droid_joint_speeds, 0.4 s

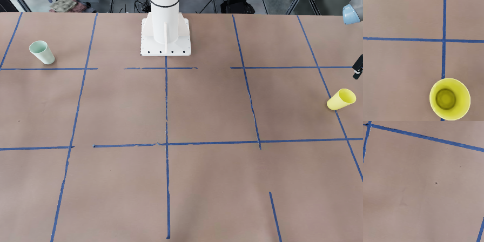R joints 74 -99 117 -97 135 6, 410 -642 218, -6 2 -100, 22 -97 -3, 65. L joints -74 -65 -100 -138 -118 -37, 392 823 169, 32 13 -94, 8 -99 -11, 88. Camera 848 4 805, -40 6 -91, 5 100 5

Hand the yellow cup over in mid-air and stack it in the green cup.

[-0.31, 0.29, 0.10, -0.01, 0.00, 0.22, 0.48, 1.43, 0.29, 0.04, -0.36, 1.57, -1.39, 0.00]
